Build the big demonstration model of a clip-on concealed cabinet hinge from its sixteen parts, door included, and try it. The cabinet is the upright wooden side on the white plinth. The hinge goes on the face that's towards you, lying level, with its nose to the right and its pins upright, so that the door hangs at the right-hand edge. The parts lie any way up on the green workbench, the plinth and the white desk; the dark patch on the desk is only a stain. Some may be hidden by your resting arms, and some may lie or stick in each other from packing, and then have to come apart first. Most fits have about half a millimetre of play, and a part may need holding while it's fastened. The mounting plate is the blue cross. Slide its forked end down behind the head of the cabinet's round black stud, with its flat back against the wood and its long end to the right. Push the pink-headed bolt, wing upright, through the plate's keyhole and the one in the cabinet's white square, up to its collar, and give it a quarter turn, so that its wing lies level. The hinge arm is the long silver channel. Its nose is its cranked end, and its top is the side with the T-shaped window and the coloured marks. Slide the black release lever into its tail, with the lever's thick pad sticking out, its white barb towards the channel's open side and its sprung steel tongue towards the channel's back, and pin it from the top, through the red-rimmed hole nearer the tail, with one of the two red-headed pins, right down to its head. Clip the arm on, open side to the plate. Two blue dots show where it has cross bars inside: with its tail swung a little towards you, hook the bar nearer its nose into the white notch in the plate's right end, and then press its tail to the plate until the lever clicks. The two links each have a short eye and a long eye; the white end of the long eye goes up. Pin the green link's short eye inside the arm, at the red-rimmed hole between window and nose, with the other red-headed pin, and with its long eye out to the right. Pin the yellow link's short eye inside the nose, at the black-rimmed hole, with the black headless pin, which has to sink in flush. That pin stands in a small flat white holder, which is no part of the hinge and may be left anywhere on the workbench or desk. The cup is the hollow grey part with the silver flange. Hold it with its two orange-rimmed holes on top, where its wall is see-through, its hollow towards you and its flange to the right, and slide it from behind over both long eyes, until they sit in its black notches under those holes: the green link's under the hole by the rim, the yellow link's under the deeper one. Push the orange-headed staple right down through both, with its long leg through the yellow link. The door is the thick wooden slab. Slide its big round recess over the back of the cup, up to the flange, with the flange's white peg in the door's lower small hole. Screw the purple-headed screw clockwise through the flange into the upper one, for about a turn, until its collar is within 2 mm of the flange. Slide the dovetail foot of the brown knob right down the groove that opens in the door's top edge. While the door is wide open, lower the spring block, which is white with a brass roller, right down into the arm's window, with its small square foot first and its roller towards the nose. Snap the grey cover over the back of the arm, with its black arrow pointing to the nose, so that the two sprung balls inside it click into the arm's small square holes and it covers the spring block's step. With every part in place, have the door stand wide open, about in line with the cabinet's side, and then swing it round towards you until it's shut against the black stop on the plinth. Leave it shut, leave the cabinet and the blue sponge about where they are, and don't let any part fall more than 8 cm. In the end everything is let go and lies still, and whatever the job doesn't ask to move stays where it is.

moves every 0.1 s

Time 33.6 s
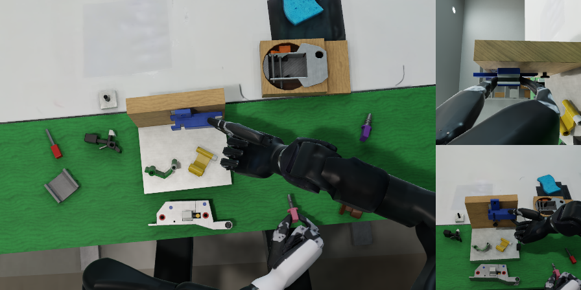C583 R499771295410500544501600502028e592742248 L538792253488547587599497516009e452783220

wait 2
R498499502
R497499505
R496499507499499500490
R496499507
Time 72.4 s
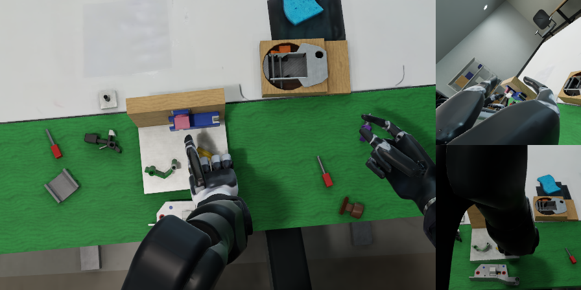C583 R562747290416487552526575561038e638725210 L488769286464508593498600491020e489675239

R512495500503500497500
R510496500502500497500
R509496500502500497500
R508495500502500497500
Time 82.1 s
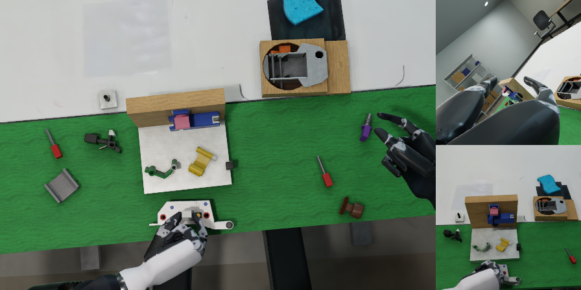C583 R567744289415488552529571564039e640721207 L487780253506550587600497495016e393754208

L499498500
L499498500
L500498500
L500498500
L500498499
L500498500
L500498500
L500498499
L500498499
L500498500
L500497500
L500498499
L500498499
L500498500
L500498499
L500498499
L500498499
L500498499
L500498499
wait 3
L496492504498496497490
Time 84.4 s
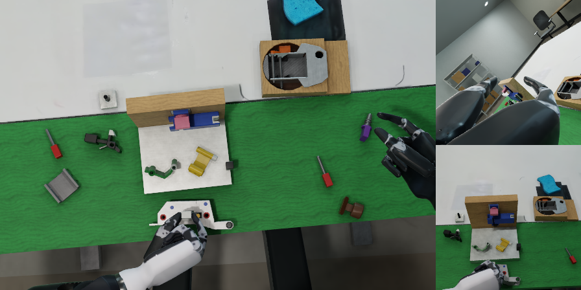C583 R567744289415488552529571564039e640721207 L487779253506550586600496496017e392753208

L492485508496492494490
L489481511494489491490
L487483512492487490490
L485487511491486490490
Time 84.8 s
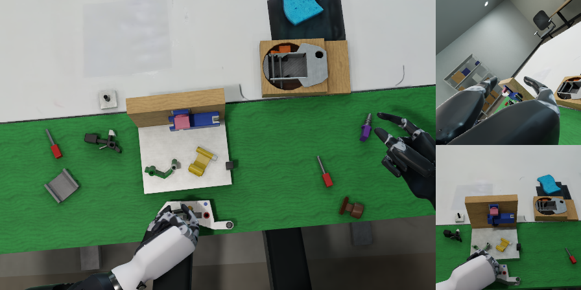C583 R567744289415488552529571564039e640721207 L482774257498559581598486512017e391753207

L485490510490486490490
L484495509489486491490e500510490
L483498509489486491490e501513488
L483502507488487491490
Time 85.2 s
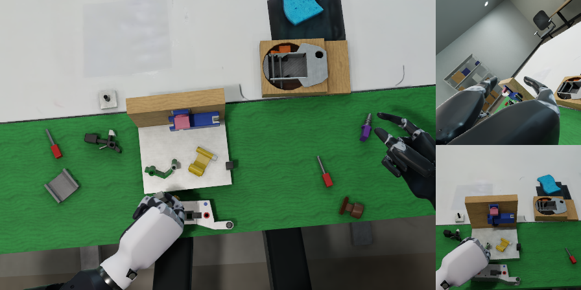C583 R567744289415488552529571564039e640721207 L475772261491571569591478534017e391754205

L484505506487487491490
L483506506487487491490e502512489
L483507506487488491490e503515486
L483510506486488491490
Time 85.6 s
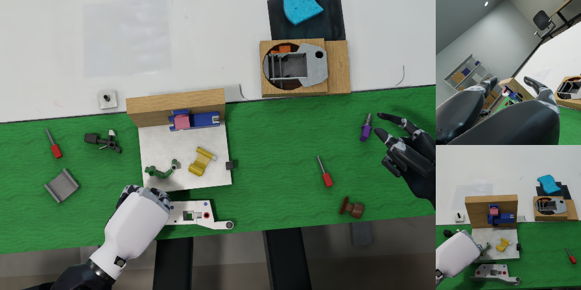C583 R567744289415488552529571564039e640721207 L469774263491584553582476552017e391757201

L482513507486488491490
L482513507487488491490e504514489
L482513507486488491490e506518487
L483515506485488490490
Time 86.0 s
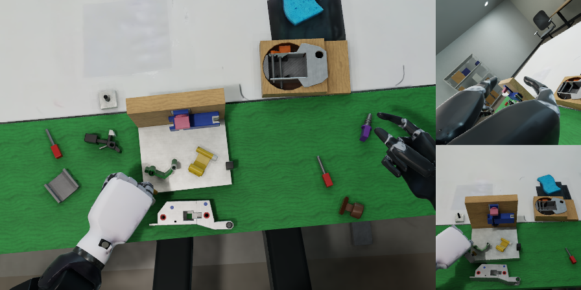C583 R567744289415488552529571564039e640721207 L463779265496594534570479568017e392761198

L484515507486488489490
L483514507487488489490e508516489
L483514508487488489490e510520488
L485514507487489487490
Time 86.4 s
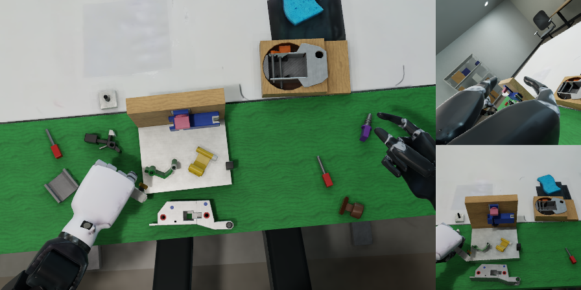C583 R567744289415488552529571564039e640721207 L457784267507599516556483581017e395766195

L486514508488489486490
L484512509489488486490e510516490
L483512510490488486490e513519490
L484512509490488485490
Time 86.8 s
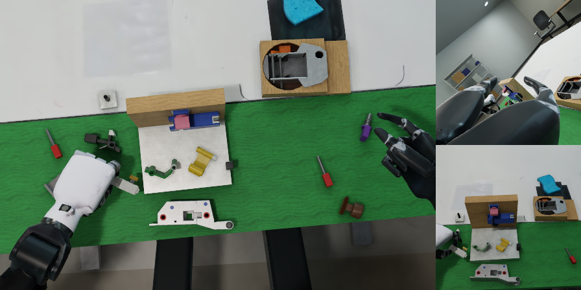C583 R567744289415488552529571564039e640721207 L452788271524597504540487590017e397770192

L484513509490488485490
L482512510491488485490
L482511511493487485490e515517493
L487508507495491491490e515517495
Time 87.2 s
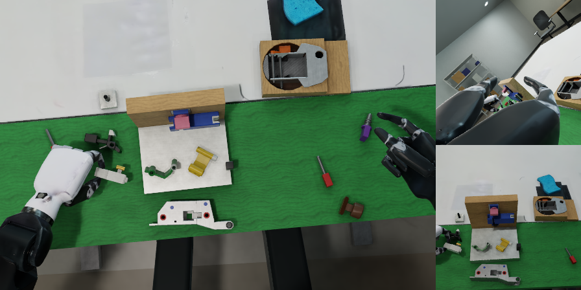C583 R567744289415488552529571564039e640721207 L445791275541591499524491597017e400774190

L494510503496494492490
L495511503497495492490
L494511503498495494490
L496510502499497497490
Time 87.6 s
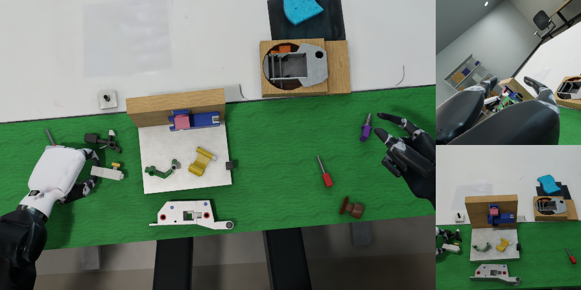C583 R567744289415488552529571564039e640721207 L443795275548588498518493598017e404778188

L499509501e510509498
L499509501e511509498
L500510501
L500511500
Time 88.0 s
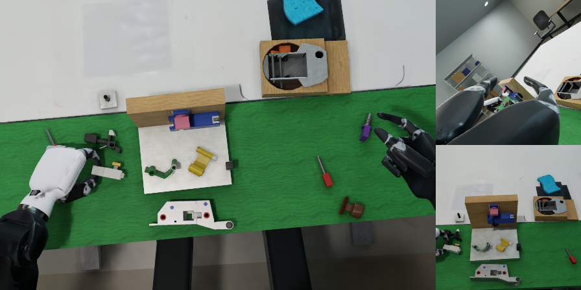C583 R567744289415488552529571564039e640721207 L443797276549587498518492598017e406780188

L499509500
L499505500
L500503500
hold
